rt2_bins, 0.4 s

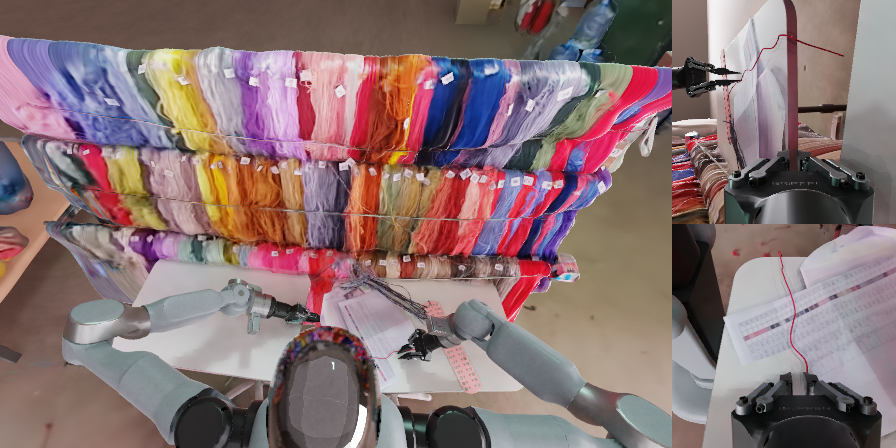R 263 -200 4, -4 53 -85, 100 7 0, 14. L 367 51 7, 2 -86 -50, -1 50 -87, 10. Camera -94 -19 1076, 63 3 -77, 4 -100 0

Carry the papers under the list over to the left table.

0 128 128 128 128 128 128 220 122 161 151 83 128 130 255
